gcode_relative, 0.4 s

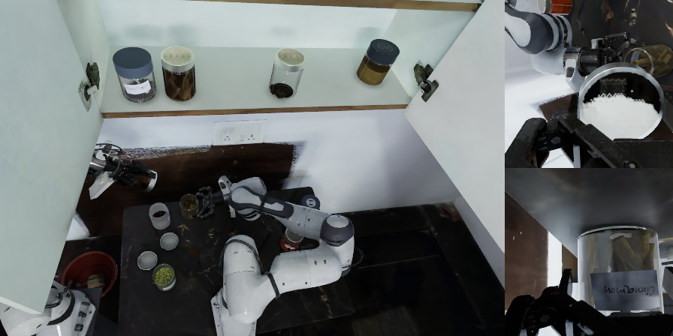R 393 -129 43, -6 88 -47, -100 -7 0, 87. L 372 15 299, -1 -79 -61, 0 61 -79, 77. Camera -251 -199 1277, 57 -15 -81, -8 -99 12

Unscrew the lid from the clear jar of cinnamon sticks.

T1 G91 G1 X3.6 Y-39.0 Z31.8 A1.6 B0.1 C2.7 S87.8
T2 G91 G1 X1.2 Y-7.9 Z2.3 A-7.4 B0.1 C0.1 S59.9
